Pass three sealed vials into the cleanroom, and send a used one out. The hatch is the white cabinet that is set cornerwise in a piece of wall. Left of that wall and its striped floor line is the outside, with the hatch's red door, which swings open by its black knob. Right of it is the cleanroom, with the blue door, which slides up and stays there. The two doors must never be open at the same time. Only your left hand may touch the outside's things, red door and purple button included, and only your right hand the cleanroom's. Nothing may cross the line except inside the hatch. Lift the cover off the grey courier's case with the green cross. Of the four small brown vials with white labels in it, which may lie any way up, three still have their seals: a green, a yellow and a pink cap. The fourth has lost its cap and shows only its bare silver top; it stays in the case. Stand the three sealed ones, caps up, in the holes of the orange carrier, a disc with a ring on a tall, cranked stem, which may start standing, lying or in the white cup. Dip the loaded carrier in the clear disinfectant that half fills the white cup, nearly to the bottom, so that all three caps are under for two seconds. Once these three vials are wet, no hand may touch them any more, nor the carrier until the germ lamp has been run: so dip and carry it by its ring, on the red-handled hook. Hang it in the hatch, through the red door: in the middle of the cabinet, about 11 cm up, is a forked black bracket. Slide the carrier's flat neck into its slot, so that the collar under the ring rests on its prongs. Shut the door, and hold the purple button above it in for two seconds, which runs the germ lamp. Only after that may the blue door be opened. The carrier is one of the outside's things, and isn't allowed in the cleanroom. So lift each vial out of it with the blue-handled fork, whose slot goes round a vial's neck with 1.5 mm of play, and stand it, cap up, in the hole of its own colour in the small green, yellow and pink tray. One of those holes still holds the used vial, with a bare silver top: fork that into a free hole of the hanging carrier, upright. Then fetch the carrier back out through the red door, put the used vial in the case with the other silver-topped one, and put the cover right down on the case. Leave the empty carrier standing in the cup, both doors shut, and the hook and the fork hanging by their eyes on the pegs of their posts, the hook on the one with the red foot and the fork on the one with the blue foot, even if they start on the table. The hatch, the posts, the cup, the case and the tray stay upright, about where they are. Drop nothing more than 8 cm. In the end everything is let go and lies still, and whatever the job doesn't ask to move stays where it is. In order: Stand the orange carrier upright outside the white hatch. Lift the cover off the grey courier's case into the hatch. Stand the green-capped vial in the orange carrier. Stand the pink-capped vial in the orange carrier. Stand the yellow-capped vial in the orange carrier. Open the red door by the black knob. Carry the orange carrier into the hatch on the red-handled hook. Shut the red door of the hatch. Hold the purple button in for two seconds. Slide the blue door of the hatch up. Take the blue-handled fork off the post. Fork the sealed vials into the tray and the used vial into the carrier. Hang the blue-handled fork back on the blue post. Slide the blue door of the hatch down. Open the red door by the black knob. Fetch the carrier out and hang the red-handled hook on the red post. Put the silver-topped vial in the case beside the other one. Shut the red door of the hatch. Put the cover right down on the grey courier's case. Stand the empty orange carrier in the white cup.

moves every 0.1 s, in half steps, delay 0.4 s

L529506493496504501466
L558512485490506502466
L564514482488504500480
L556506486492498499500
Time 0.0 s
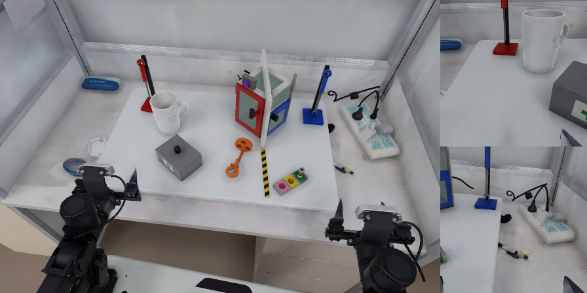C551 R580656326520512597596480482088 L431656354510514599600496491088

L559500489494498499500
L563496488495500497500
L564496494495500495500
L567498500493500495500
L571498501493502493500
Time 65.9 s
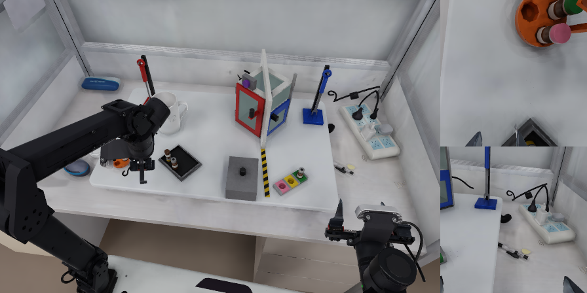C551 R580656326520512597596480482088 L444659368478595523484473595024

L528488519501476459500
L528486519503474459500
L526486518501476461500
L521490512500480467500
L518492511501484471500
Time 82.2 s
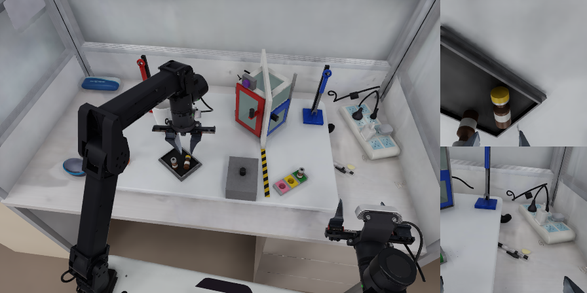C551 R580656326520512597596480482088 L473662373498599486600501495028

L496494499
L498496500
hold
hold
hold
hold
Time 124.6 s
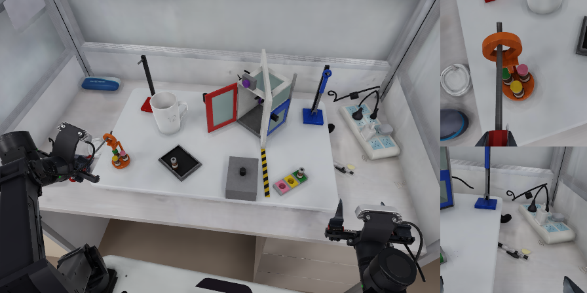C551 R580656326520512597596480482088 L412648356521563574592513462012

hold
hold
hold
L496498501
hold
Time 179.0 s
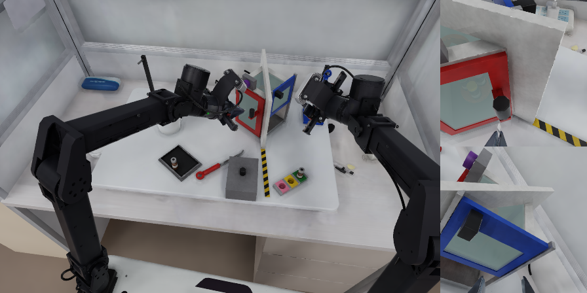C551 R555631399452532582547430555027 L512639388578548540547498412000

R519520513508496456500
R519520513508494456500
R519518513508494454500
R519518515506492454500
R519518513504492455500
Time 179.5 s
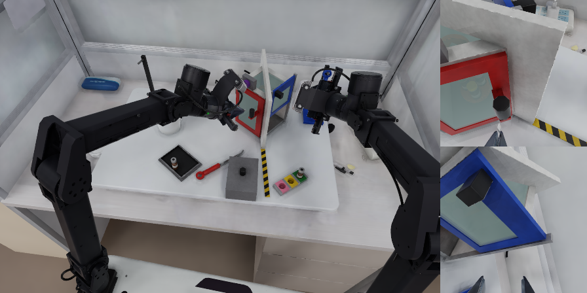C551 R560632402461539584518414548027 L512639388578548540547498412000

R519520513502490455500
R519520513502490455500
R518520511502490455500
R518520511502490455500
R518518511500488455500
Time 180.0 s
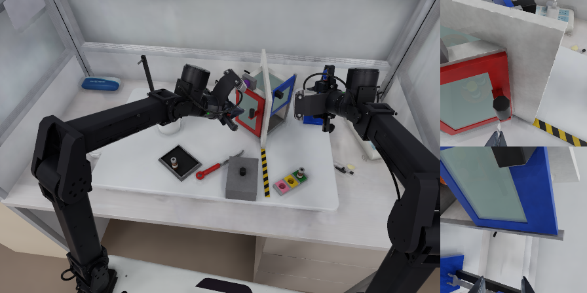C551 R564632405470545584484411542027 L512639388578548540547498412000

R519518513498488456500
R518518511498486456500
R518520509496486456500
R518520509496486456500
R518520511496486456500
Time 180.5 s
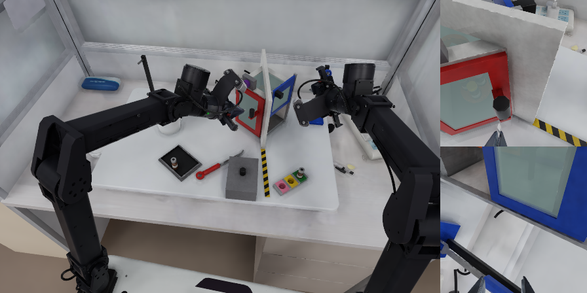C551 R567633408479552583451421537027 L512639388578548540547498412000

R518520511494484456500
R518518511494484456500
R518518509492484457500
R518518509492482457500
R518520507490482457500
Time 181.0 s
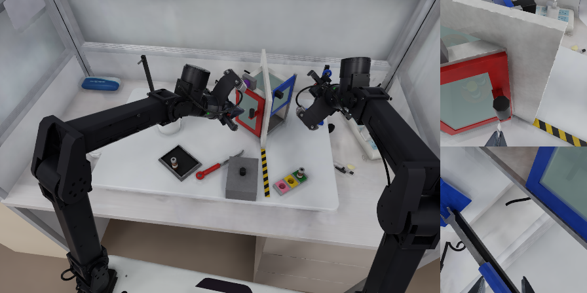C551 R570634411487558580424442530027 L512639388578548540547498412000

R518520507490482459500
R511516504491490473500
R511514504493490475500
R513514506493488471500
R513516506493490473500
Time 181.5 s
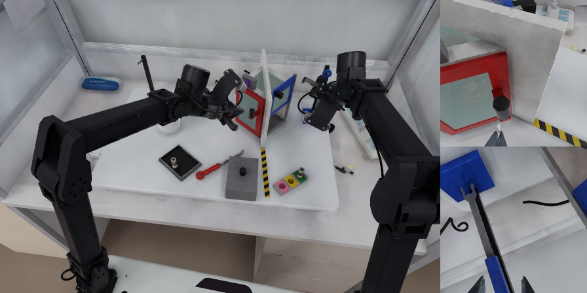C551 R572635414496564576406471519027 L512639388578548540547498412000

R513516506491490471500
R513516506492488469500
R513516504493488471500
R511512502495494483500
R506508501497498492500
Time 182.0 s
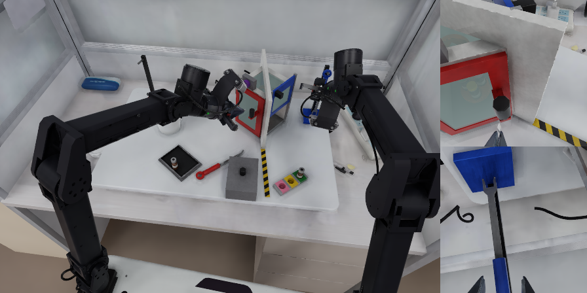C551 R573637415501568574401491510027 L512639388578548540547498412000

R504508501
R504508499
R504508499
R504508499
R504508499
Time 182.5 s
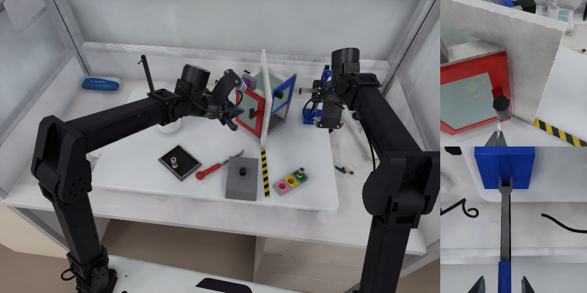C551 R574638416505569572400504504027 L512639388578548540547498412000

R502506500
hold
hold
hold
R501504514498500500500
R500506524496500501500
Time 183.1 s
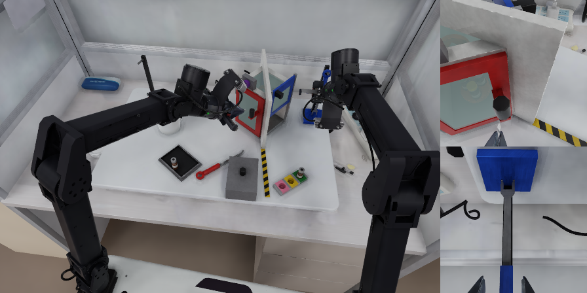C551 R574639416506569572400505504027 L512639388578548540547498412000

R502508524
R503504518496498501500
R502500510
R499502508
R498502513
R499502514
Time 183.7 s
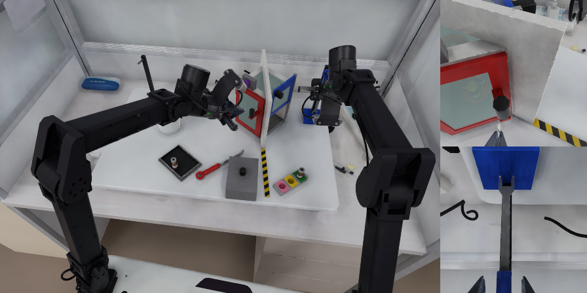C551 R574640421506571570400505504027 L512639388578548540547498412000

R498502513
R500500510
R499500506
hold
hold
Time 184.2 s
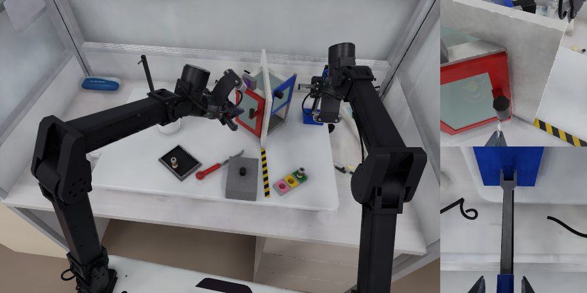C551 R575641424507571570400505504027 L512639388578548540547498412000

R496498501
R496498499
hold
R498498500500500500473
R500498500500500500473
R500498500500500500487
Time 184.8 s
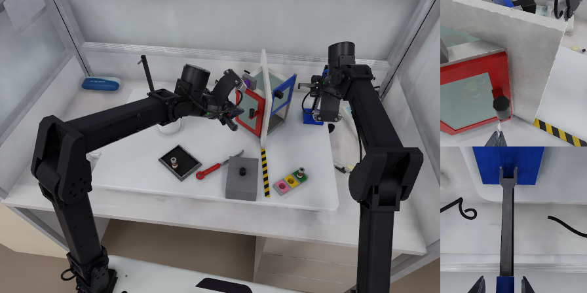C551 R575641425506571570400505504027 L512639388578548540547498412000

R500500500500500500489
R500498500500500500489
R500498500500500500489
hold
hold
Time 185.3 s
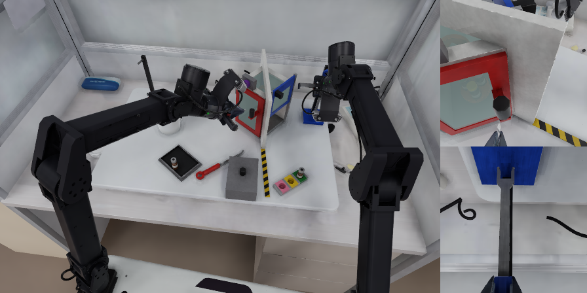C551 R575641425506572570400505503012 L512639388578548540547498412000

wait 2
R500498498
R499494494
R497492486
R496490476
R495490472
R495488474
R494488465501506508490
R492486455501510514490
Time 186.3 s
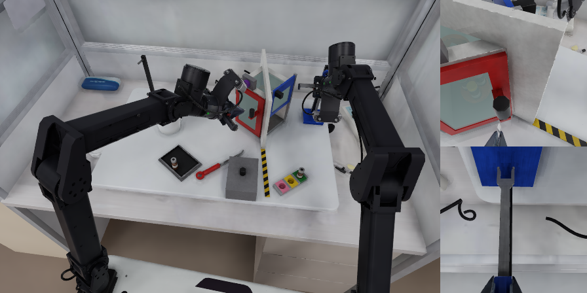C551 R575641423506572569400505503012 L512639388578548540547498412000

R489488463500518524490
R490494477502524532490
R488508480499526537490
R490512479497526539490
R490508479499526539490
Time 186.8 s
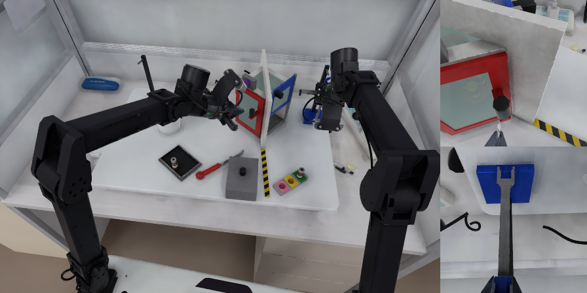C551 R574641414505574567400500507012 L512639388578548540547498412000

R490506479499528539490
R490506479497528537490
R490506479497528537490
R488508480495528538490
R488508480495528538490
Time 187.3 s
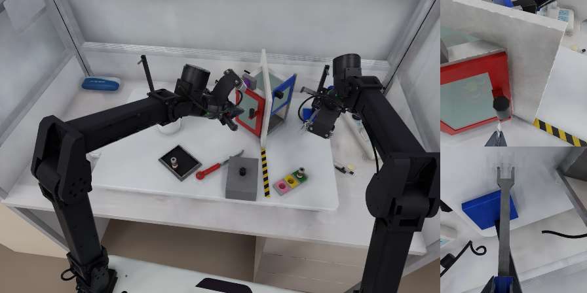C551 R573645409497576564409472529012 L512639388578548540547498412000

R488508480495528538490
R488508480493528538490
R488508480493528538490
R488508480493530538490
R486508480490530536490
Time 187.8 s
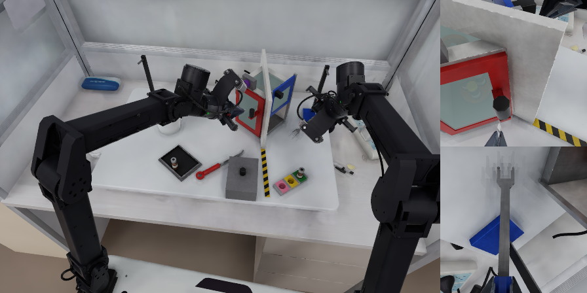C551 R573649404490578561425453548012 L512639388578548540547498412000

R486508480490528536490
R486508478490528536490
R486508478488528537490
R486508480488528537490
R486508480488528537490
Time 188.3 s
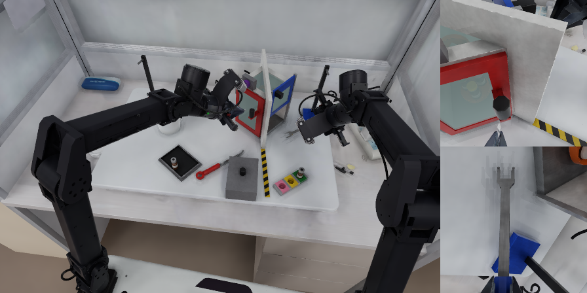C551 R572654398483580558453442566012 L512639388578548540547498412000

R486508480486530535490
R486508480486530535490
R486508478486528535490
R486508478484528535490
R486508478484528535490
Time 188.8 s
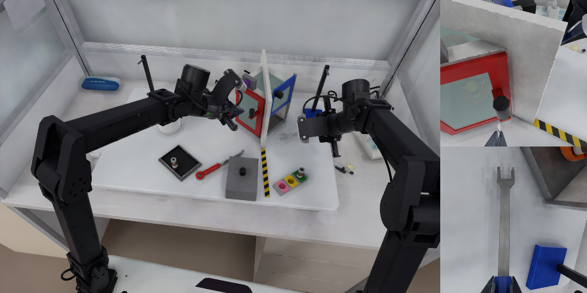C551 R571660392475580554484442580012 L512638388578548540547498412000

R484508479484528535490
R484508479482528536490
R484506481482528536490
R484506481482528534490
R484506479482528534490
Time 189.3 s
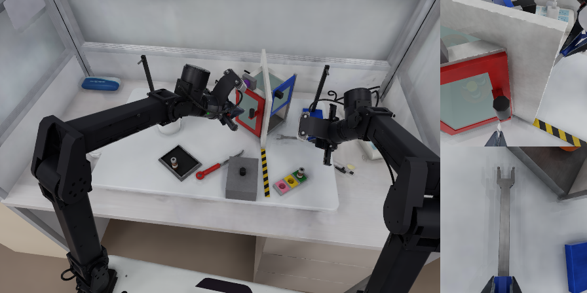C551 R569665386468581550516453587012 L512638388578548540547498412000

R484508479482528534490
R484508481482526534490
R487512486485520529490
R490514492490514522490
R491514494493510516490
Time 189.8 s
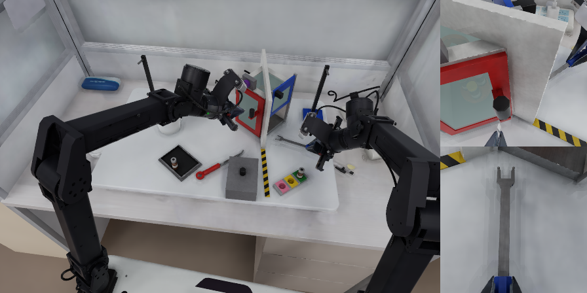C551 R566671379459579545547476585012 L512638388578548540547498412000

R493510495496506511490
R491510498498502509490
R492512499499500506490
R493516497
R493516495
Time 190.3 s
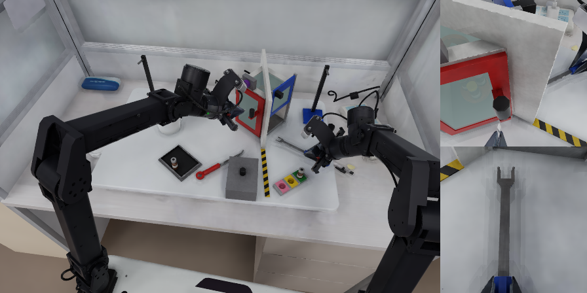C551 R565674376455578544559489580012 L512638388578548540547498412000

R493514497
R493508497
R493502497
R493500497
R493500497
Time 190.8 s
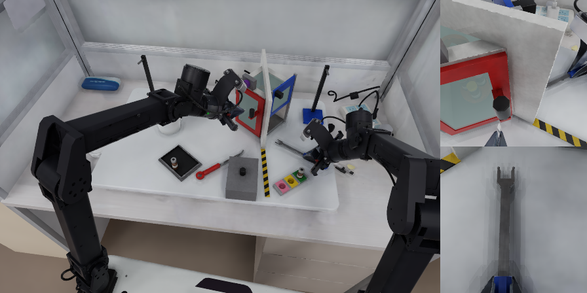C551 R565677376455578544560490579012 L512638388578548540547498412000

R493500497
R496500499
hold
hold
hold
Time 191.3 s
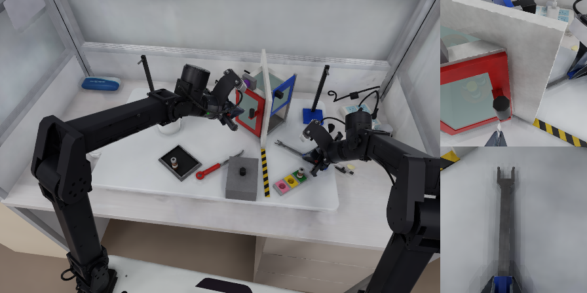C551 R564678376454577544560490580012 L512638388578548540547498412000

hold
R500500500500500500514
R500500500500500500513
R500500498500500500510
hold
hold
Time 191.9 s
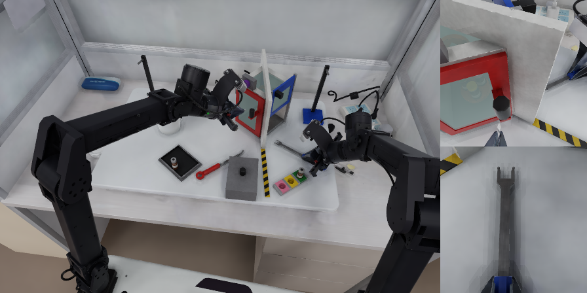C551 R564678376453577544560491580013 L512638388578548540547498412000

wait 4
R500500502508500509500
R500500502515500518500
R499494504520500523500
R499494506520500523500
R499494506520500523500
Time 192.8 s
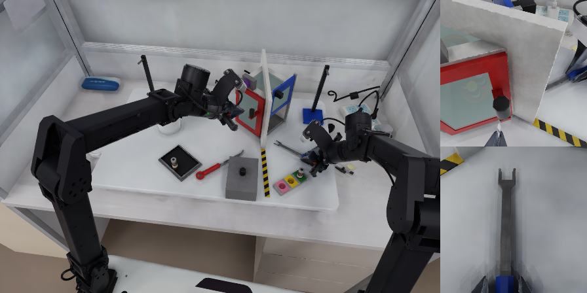C551 R564678376452576544560491580023 L512638388578548540547498412000

R499492506520500523500
R497492505515500514500
R499496504507500507500
R498498502
hold
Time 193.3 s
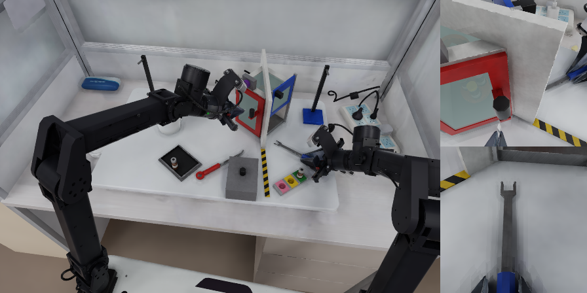C551 R563679376440558555562491578023 L512638388578548540547498412000

hold
hold
R498502500500500500477
R498502500500500500477
R500502500500500500490
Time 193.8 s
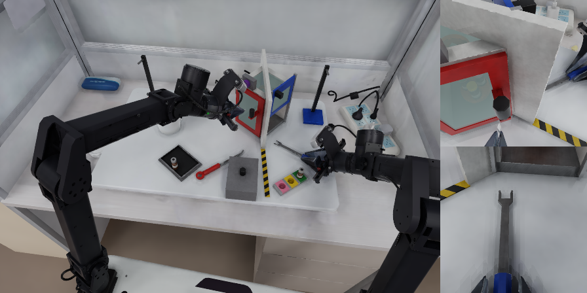C551 R563678377439555557563490577023 L512638388578548540547498412000

R500502500500500500490
R500502500500500500490
hold
hold
hold
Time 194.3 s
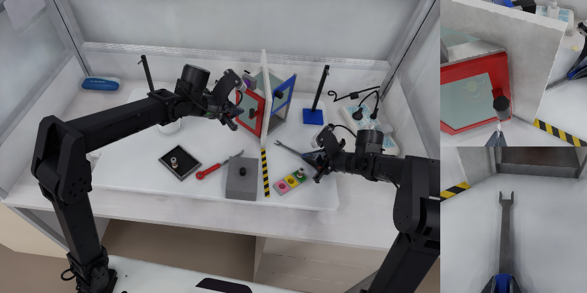C551 R563678377438554557563490577012 L512638388578548540547498412000

hold
R501476504
R504452509500504502490
R508438533508512509490
R514434556517520513490
R503454558514516510490
R493470548509510504490
R486484535504506501490
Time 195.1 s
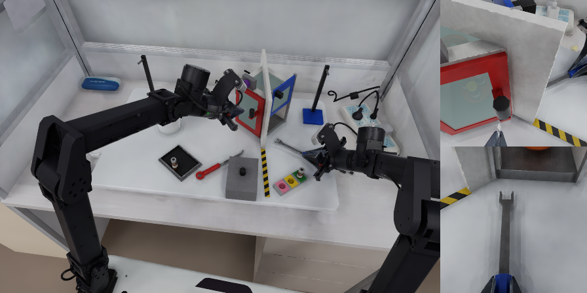C551 R563675378438554557564492576012 L512638388578548540547498412000

R492488524
R496488521
R495490519
R491490520
R491488520
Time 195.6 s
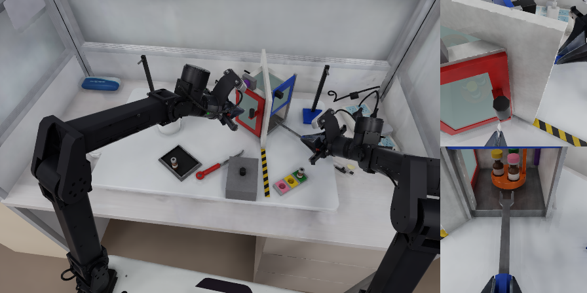C551 R561669387440547565570492570012 L512638388578548540547498412000

R493488520
R493490520
R497490515
R500490510
R504488509
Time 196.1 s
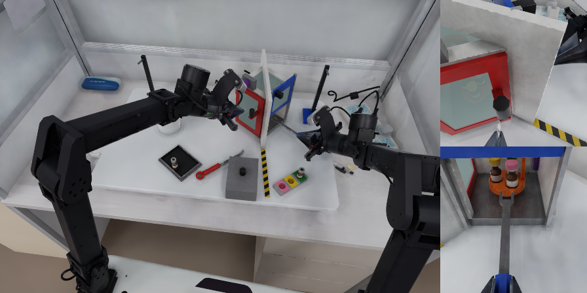C551 R559669390440547565571492570012 L512638388578548540547498412000

R504488509
R504488509
R503490508
R503492506
R503494504
R502494502
